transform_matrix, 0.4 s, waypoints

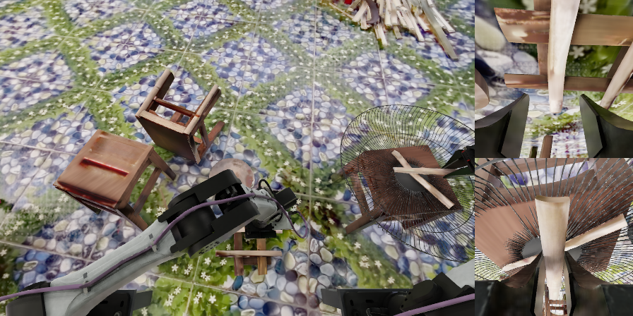R 327 -619 302, -4 0 -100, -100 7 4, 19. L 221 -38 80, -1 2 -100, -100 -4 1, 59. Camera 67 1 875, 47 0 -88, 0 -100 0
right matrix: -0.068 -0.997 -0.042 0.327 -0.998 0.068 0.000 -0.619 0.003 0.042 -0.999 0.302; gripper: 0.019
left matrix: 0.040 -0.999 -0.011 0.221 -0.999 -0.040 0.017 -0.038 -0.017 0.010 -1.000 0.080; gripper: 0.059

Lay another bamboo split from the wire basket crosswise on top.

right matrix: 0.084 -0.996 0.005 0.345 -0.996 -0.084 -0.013 -0.561 0.014 -0.003 -1.000 0.355; gripper: 0.000
left matrix: 0.216 -0.971 0.103 0.253 -0.974 -0.221 -0.047 -0.031 0.068 -0.090 -0.994 0.109; gripper: 0.087
